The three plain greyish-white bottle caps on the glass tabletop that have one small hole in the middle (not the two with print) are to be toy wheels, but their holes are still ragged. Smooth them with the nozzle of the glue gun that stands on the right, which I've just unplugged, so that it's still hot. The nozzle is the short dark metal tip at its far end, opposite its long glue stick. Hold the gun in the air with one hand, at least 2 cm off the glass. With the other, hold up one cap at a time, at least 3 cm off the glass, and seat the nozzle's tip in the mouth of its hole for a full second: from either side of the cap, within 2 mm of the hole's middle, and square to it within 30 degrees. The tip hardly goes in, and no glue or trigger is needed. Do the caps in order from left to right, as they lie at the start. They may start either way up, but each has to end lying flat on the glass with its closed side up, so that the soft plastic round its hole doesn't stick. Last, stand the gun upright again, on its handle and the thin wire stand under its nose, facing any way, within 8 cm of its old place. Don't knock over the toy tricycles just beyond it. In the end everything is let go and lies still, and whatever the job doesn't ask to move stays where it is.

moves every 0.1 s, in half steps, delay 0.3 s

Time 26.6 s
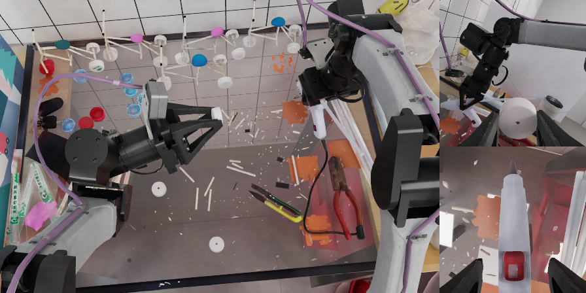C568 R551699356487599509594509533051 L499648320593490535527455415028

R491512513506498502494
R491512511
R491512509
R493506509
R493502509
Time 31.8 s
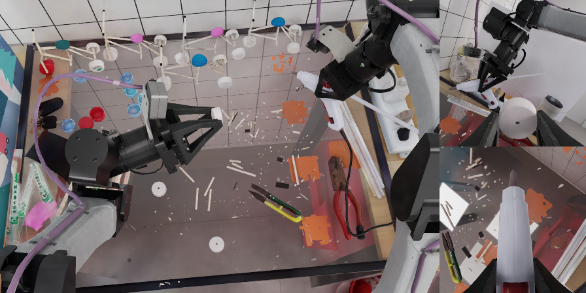C568 R549679350459591508568524569024 L499648320593490535527454415028

R472404453539456537490 L539470533458514495500
R472404453541458538490 L541476534448516496500
R472404453545462538490 L544488528440516497500
R474406452545464538490 L544490526436516499500
R474408454547466538490 L545490520436516501500
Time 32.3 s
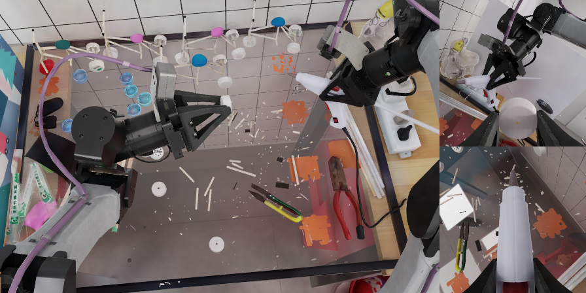C568 R547669344441580510543521588024 L503644324595492531521442421028

R475410460549468538490 L545488516436516501500
R475414460549470536490 L541488509438514501500
R477416460549474534490 L540490505440512501500
R479420464548478532490 L536496501450510502500
R481422468544482530490 L530498500462508503500
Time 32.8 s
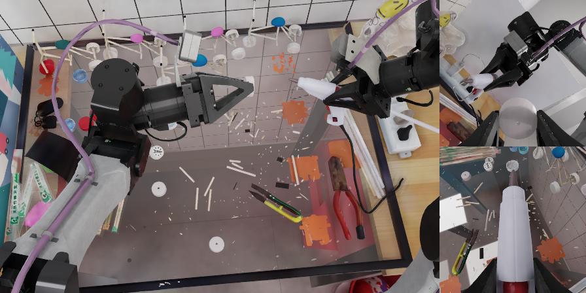C568 R546660337426566513522506597024 L512638329597500523513419442028

R482430476538486525490 L524502500472506502500
R484436481532488523490 L522502502482504500500
R486438481530490521490 L522500502488504501500
R488438479528492520490 L522496504494502500500
R490442479525494518490 L518492505
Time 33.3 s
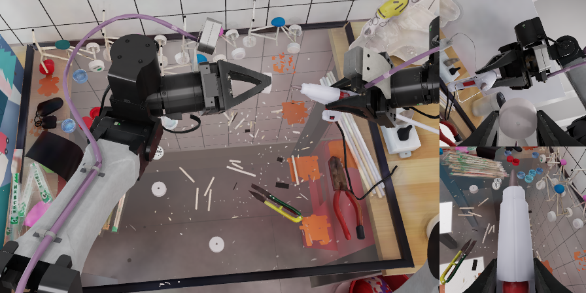C568 R544655333417554516511488599024 L517636329598505517511408464028

R490442481523496518490 L515492507
R488444481521496518490 L515492509
R489448483517496515490 L513492511
R489450485515498513490 L509492511
R491452487511500513490 L505492512
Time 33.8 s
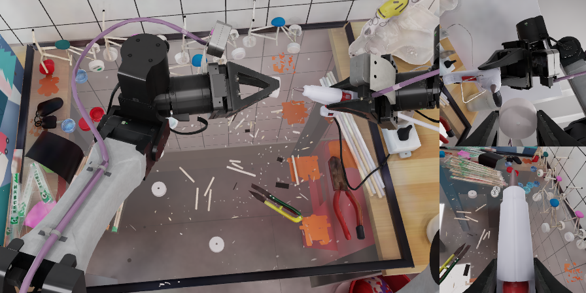C568 R544652331414548517507478597024 L520637327599506515511406468028

R491454487509500513490 L505490512
R491454485509500513490 L505490510
R491454485509500513490 L505490510
R491460487505500510490 L505492508
R493472489501500508490 L503496506
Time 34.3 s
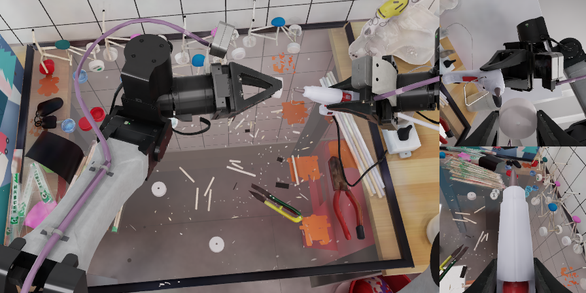C568 R544651331413546518506475597024 L521637327599506515511406469028

R494488496 L502498502
hold
hold
hold
hold
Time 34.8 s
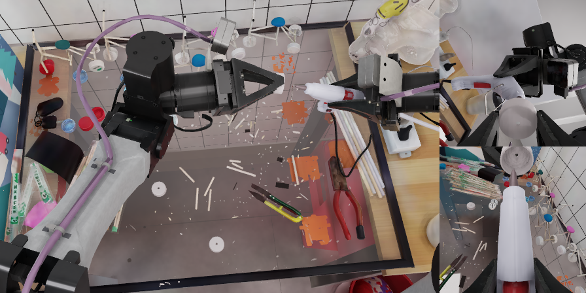C568 R543646329411542519508472596024 L522636329599506516511406468028

hold
hold
hold
hold
R502504502
R502504502
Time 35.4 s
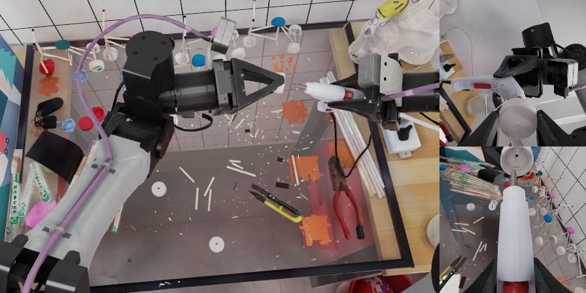C568 R543646329411541519508472596024 L522636329599506516511406467028

R502504502
hold
R502504500
R502504500
R500504500
R500504500
R500504502
R498504502 L502500498
R496504502 L502498496
R494504501 L504498494
R492504503 L504498494
R490504503 L502498494
R488504499 L500498496
R488504497 L498498496
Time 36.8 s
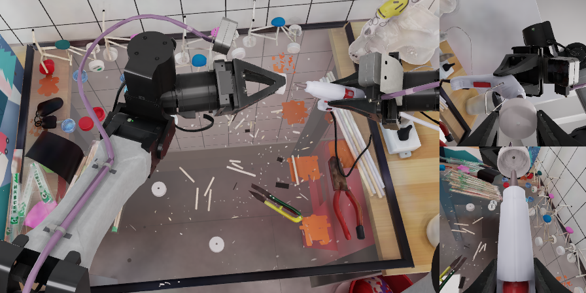C568 R543645329411541520508472596024 L522636328599506515510406467028

R490504495 L498498496
R490504495 L498498496
R493504493 L498498496
R493504493 L498498496
R495502494 L498498496
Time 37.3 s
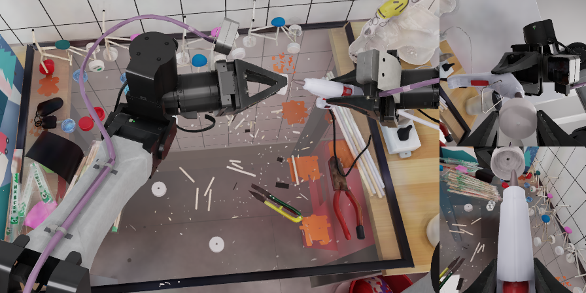C568 R542645330411541520509472596024 L523636328599506515511406467028

R496498496 L500496496
R498496496 L500494496
R498494498 L500494498
R500498498
hold
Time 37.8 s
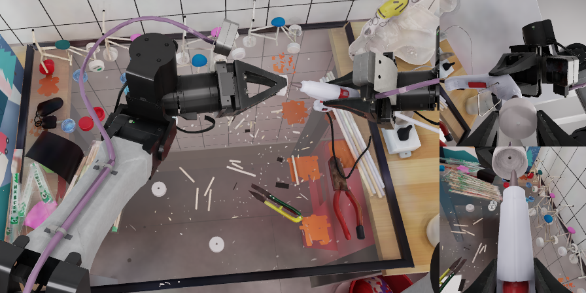C568 R541646330411541519508473596024 L523636328599506515511406468028

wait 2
R498502500
R496502500
R490500501
R486498501
R484496501
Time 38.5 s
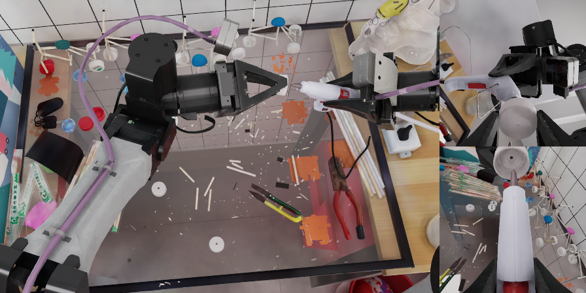C568 R541646329411542520508472596024 L523636328599506515510406467028

R486494501
R490494503
R494496505
R498498504
hold
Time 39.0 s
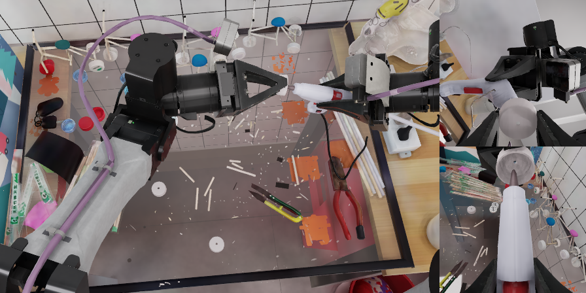C568 R538646329411542519508473596024 L523636328599506515510406467028

hold
hold
hold
hold
hold
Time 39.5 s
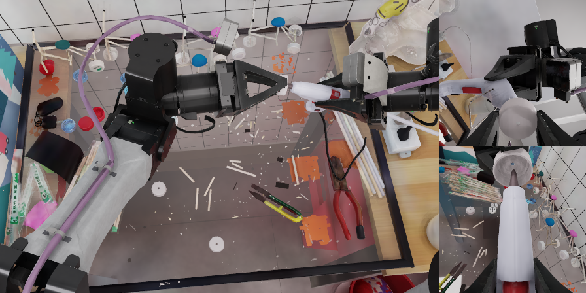C568 R538646329411542519508473596024 L523636328599506515510406467028

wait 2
R498500500
hold
R496498500
hold
R496500500
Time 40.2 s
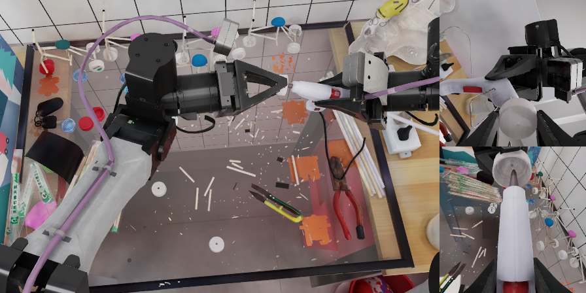C568 R538646329411542520508473596024 L523636328599506515510406467028

R496500498
R496500498500498500490
hold
hold
hold
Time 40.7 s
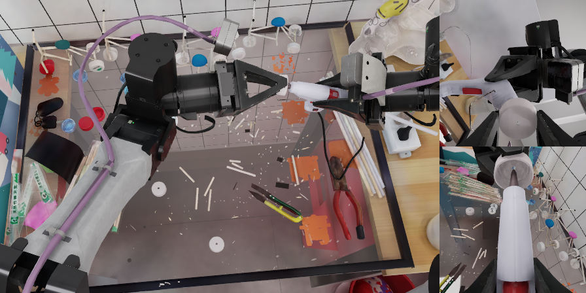C568 R537646329411542519508473596024 L523636328599506515510406467028

hold
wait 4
R500500504
R500500504
R500502504
R500502504
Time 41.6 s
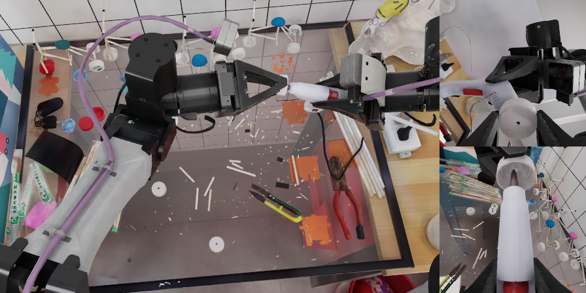C568 R537645329411542519507472596024 L523636328599506516511406467028

R500504502
R500504502
hold
hold
hold
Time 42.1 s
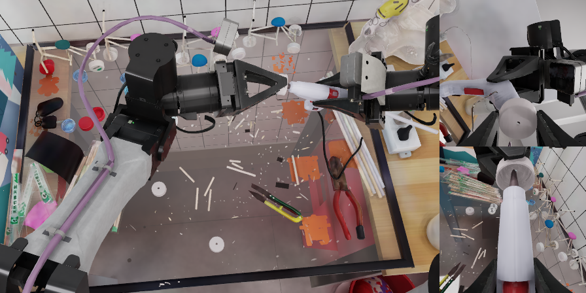C568 R537645329411542519507472596024 L523636328599506516511406467028

hold
hold
hold
R498500500
hold
R496500498
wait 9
R498496498
R498496498
R498496498
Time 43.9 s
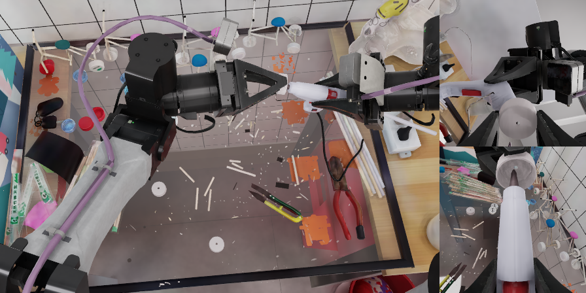C568 R537646329411542519508473596024 L523636328598506516511406467028

R500496498
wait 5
R500496500
R502496502
R504496502
R506496504
R506494504
R506494504
R507494507
R507496507
R507496507
R507498507
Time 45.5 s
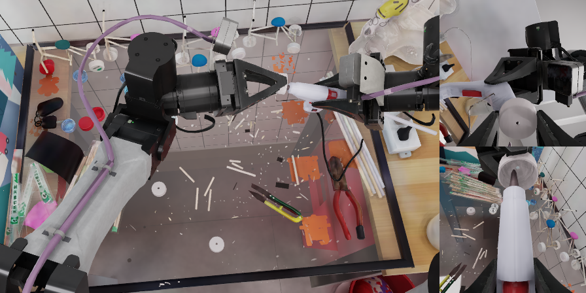C568 R537646329411542519507472596024 L523636328599506516511406467028

R507498509
R505500508
R505502508
R505506506
R505506506
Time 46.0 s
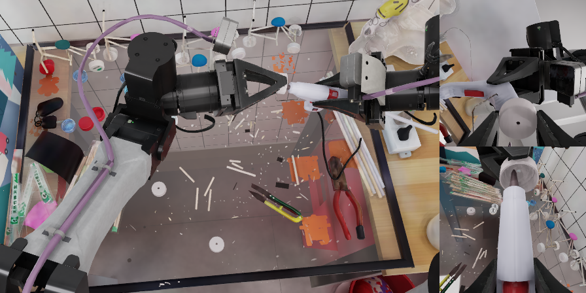C568 R537645329411542519506472596024 L523635328599506516511406467028

R504506504
R502504502
R502504502
hold
hold
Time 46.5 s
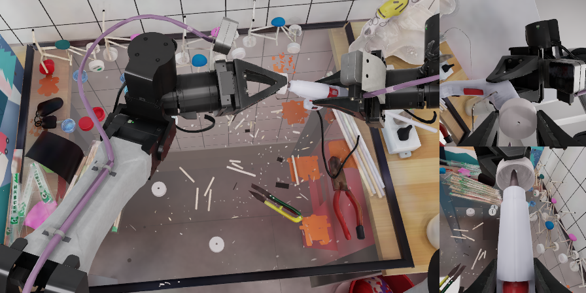C568 R537645329411541518507472596024 L523635328599506516511406467028

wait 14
R502502498 L496502500
R506502499 L492502501
R514504499 L480500500
R520504500 L468498501
R526502498 L454498502500498502500
R528500496 L441498505
R521496494 L436510503507490509500
R515494491 L436518501513484515500
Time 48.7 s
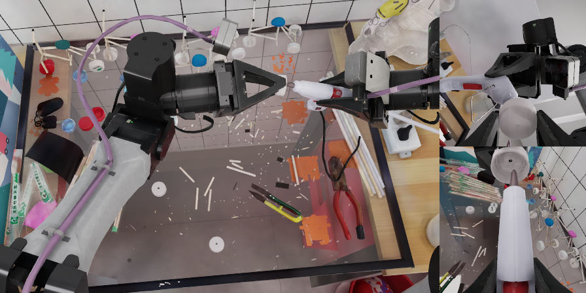C568 R539646330411541519507473596024 L521636328599506515510406468028

R505492492 L436532497518476524500
R500492494 L436544501522470530500
R498492496 L432558502523466536500
R498494496 L429568504523466542500
R500494498 L444550503519474534500
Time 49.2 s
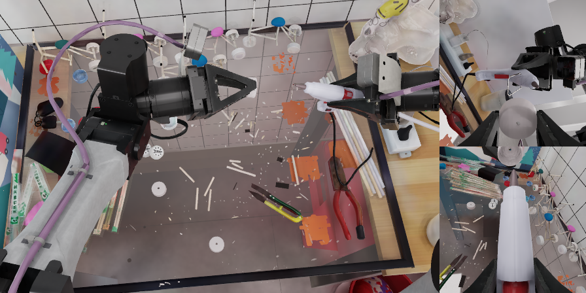C568 R543647330411542519507473596024 L511641329597513523520407468028

R498494498 L442550499517478536500
R500494498 L436552495517478540500
R500496498 L442544493515482535500
R500496500 L439548487515484537500
L435552485515486541500
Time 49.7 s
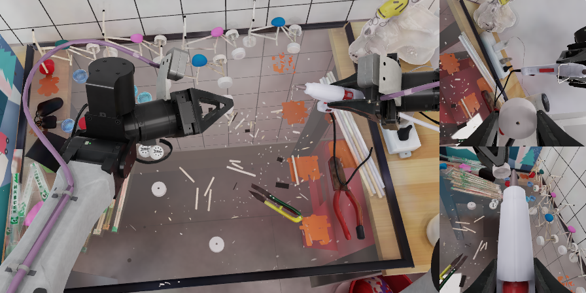C568 R543646329411542518507472596024 L502653328588529538543417465028

L441548483511486537500
L438550479509488541500
L436552473508492543500
L440546473509492539500
L437552467507496541500
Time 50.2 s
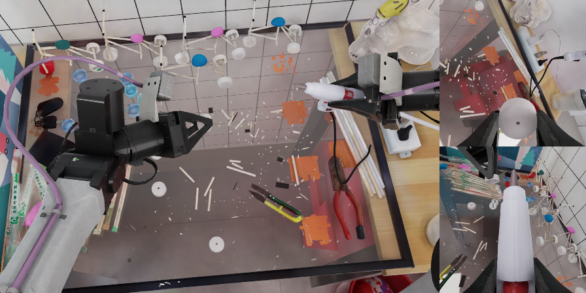C568 R543646329411542518507472596024 L493664325577545545562429466028

L435554462504498545500
L439548465503498540500
L437548459501500542500
L436552451500502544500
L440546453499504540500
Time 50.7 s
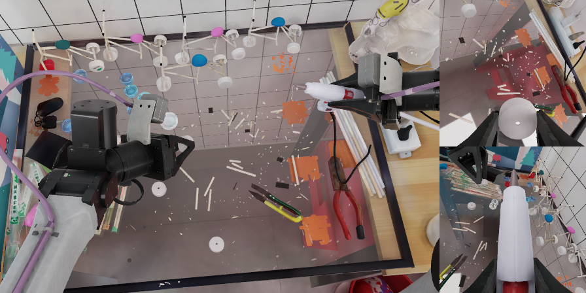C568 R543646329411542518507472596024 L484674319564561547576446466028

L438548447497506540500
L436548445497508542500
L442544447495508538500
L443542441493510540500
L441542439491512539500
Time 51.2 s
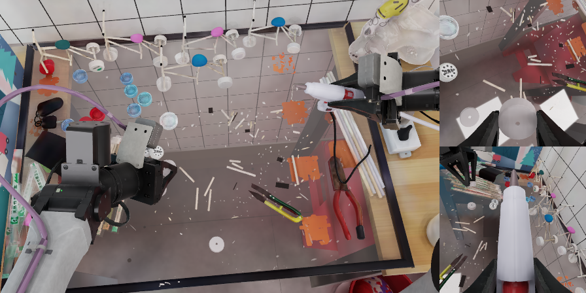C568 R543646329411542518507472596024 L476683311551574544585463464028

L449536444493510534500
L447538437489512535500
L446540431487516537500
L452530446490512529500
L453530442488512529500
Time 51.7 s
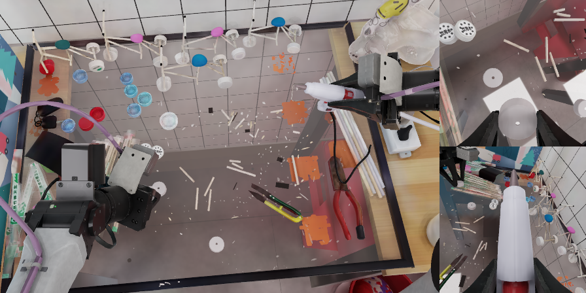C568 R543646329411542518507472596024 L468691301537585537588479458028

L453528438488514529500
L452530430485516531500
L452530426483518531500
L455532432484516529500
L459536436484516527500
